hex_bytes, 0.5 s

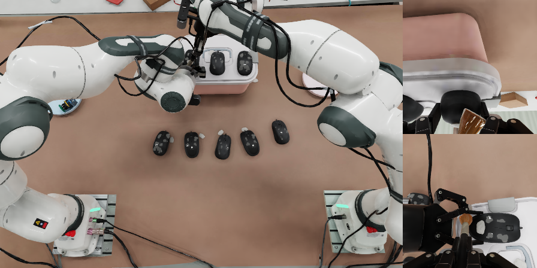R -48 784 574, -33 93 -14, 10 19 98, 14. L -70 874 587, 9 64 76, -99 1 11, 58. Camera 1053, -3 95 32, 100 3 0

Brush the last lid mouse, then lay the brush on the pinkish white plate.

8228B07987B77FD7F4FF57FE803806800800800C9D
